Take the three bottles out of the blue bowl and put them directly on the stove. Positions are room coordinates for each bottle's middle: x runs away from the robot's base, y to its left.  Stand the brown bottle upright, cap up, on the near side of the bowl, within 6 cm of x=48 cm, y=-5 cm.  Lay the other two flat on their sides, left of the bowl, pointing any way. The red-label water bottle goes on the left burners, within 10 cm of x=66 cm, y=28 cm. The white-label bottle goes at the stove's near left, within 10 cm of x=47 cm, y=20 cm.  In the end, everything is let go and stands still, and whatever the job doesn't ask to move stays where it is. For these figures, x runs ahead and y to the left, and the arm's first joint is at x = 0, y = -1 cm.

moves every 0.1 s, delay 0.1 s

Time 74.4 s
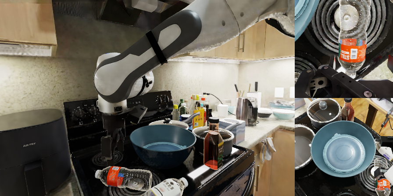C508 R469562366498600502484501401087e574467311

R509458488
R506479492
R504493495
R503498495
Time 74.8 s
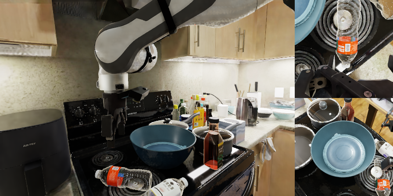C508 R471551364498600502484501401088e578462309

R502498496
R502498496
R502498496
R502498496
R502498496
R502498496
R501497496
R499497497
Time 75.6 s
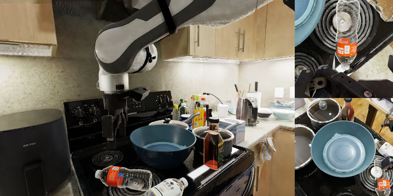C508 R472552363500600501484501401088e578462309

R498496498
R498496499
R498496499
R498496500
R498496500
R497496499
R497496499
R497496499
R497496499
R498496499
R498496500
